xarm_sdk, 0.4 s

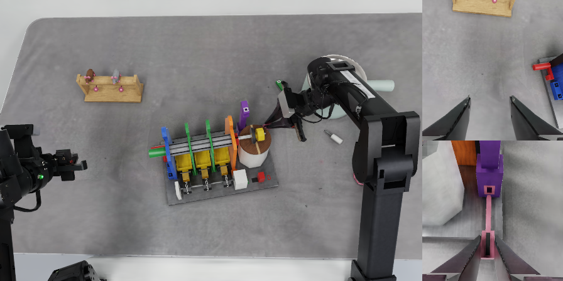R 423 -126 40, -14 70 -70, 98 20 1, 11. L 251 332 214, 59 -9 -80, 2 -99 12, 33. Camera -1 2 866, 41 4 -91, 2 -100 -3
right.set_servo_cartesian([423.0, -125.8, 40.2, 179.4, -45.3, 101.8])
right.set_gripper_position(105)
left.set_servo_cartesian([250.8, 331.8, 214.3, 171.1, -36.0, 6.2])
left.set_gripper_position(321)

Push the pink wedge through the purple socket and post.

right.set_servo_cartesian([423.3, -121.0, 40.1, 179.5, -45.4, 101.8])
right.set_gripper_position(0)
left.set_servo_cartesian([250.8, 332.0, 214.3, 171.2, -36.0, 6.1])
left.set_gripper_position(327)
